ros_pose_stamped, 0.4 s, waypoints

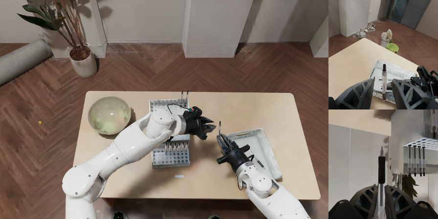R 553 -208 252, 85 46 -25, -47 88 0, 8. L 561 -157 336, 30 -82 -49, -84 -47 26, 23. Camera 68 8 1300, 50 2 -87, 6 -100 0
right_pose: {position: {x: 0.5532, y: -0.2081, z: 0.2520}, orientation: {x: -0.192, y: 0.766, z: 0.150, w: 0.594}}
right_gripper: {position: 0.0084}
left_pose: {position: {x: 0.5615, y: -0.1566, z: 0.3359}, orientation: {x: 0.774, y: -0.380, z: 0.367, w: 0.348}}
left_gripper: {position: 0.0232}

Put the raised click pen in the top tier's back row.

right_pose: {position: {x: 0.5532, y: -0.2079, z: 0.2517}, orientation: {x: -0.193, y: 0.766, z: 0.150, w: 0.595}}
right_gripper: {position: 0.0000}
left_pose: {position: {x: 0.5724, y: -0.1915, z: 0.3183}, orientation: {x: 0.770, y: -0.383, z: 0.369, w: 0.353}}
left_gripper: {position: 0.0244}
